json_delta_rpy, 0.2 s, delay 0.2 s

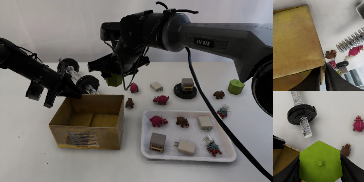R 453 53 175, 55 33 -77, 39 -91 -11, 47. L 458 183 95, 17 -66 -73, 96 -5 27, 6. Camera -8 -16 457, 80 1 -60, 0 -100 -1

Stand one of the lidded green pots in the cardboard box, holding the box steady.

{"right": {"position": {"x": -5.8, "y": 13.5, "z": -0.3}, "rotation": {"roll": 0.0, "pitch": 0.1, "yaw": 1.9}, "grip": 0.43}, "left": {"grip": 0.01}}
